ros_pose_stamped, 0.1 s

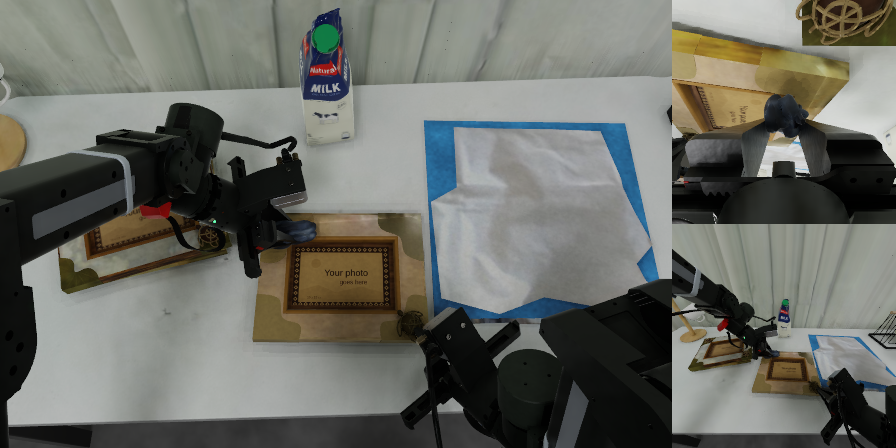R 324 -93 39, 68 55 -49, -63 78 0, 0. L 455 82 55, 8 -60 -79, 97 23 -8, 26. Camera 152 -5 702, 44 3 -90, 3 -100 -2
right_pose: {position: {x: 0.3239, y: -0.0928, z: 0.0392}, orientation: {x: -0.285, y: 0.814, z: 0.169, w: 0.477}}
right_gripper: {position: 0.0000}
left_pose: {position: {x: 0.4553, y: 0.0816, z: 0.0546}, orientation: {x: 0.576, y: 0.751, z: -0.228, w: 0.226}}
left_gripper: {position: 0.0260}

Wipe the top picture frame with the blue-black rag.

right_pose: {position: {x: 0.3231, y: -0.0930, z: 0.0343}, orientation: {x: -0.286, y: 0.815, z: 0.167, w: 0.476}}
left_pose: {position: {x: 0.4539, y: 0.0807, z: 0.0470}, orientation: {x: 0.582, y: 0.745, z: -0.233, w: 0.227}}
left_gripper: {position: 0.0000}
